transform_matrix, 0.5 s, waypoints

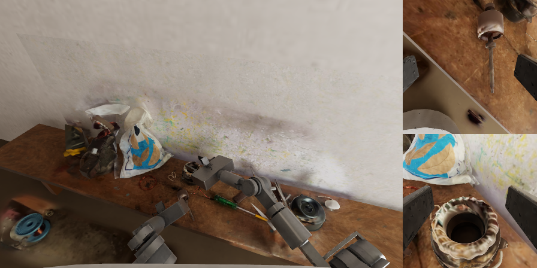R 649 36 125, 68 63 -38, 68 -73 0, 70. L 421 114 95, 59 -8 -80, 40 -83 38, 94. Base. Camera 59 0 809, 76 0 -65, 1 -100 0
right matrix: 0.279 0.682 0.676 0.649 0.261 -0.731 0.630 0.036 0.924 0.000 -0.382 0.125; gripper: 0.070
left matrix: 0.696 0.405 0.593 0.421 0.550 -0.831 -0.079 0.114 0.461 0.381 -0.801 0.095; gripper: 0.094
base: 0.000 0.000 0.000

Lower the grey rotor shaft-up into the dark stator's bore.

right matrix: 0.285 0.681 0.675 0.645 0.251 -0.732 0.633 0.038 0.925 -0.011 -0.379 0.122; gripper: 0.094
left matrix: 0.696 0.405 0.593 0.422 0.550 -0.831 -0.078 0.114 0.462 0.381 -0.801 0.095
